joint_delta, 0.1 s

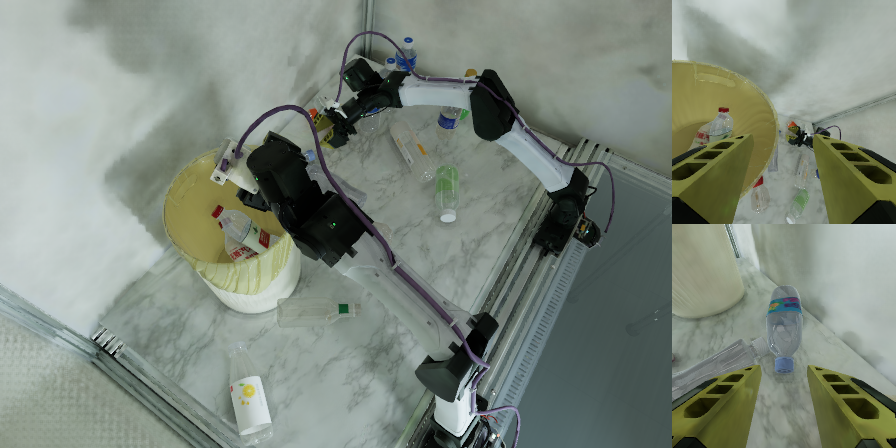R joints 8 150 130 -24 -43 -33, 628 -136 92, 47 73 -51, 84 -54 1, 46. L joints -5 105 123 -41 20 -35, 507 193 423, 82 -44 -37, -12 -76 64, 58. Camera 128 518 1029, 29 -42 -86, -83 -56 -1

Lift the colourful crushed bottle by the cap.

R516548545551510519504 L500500500500500500501
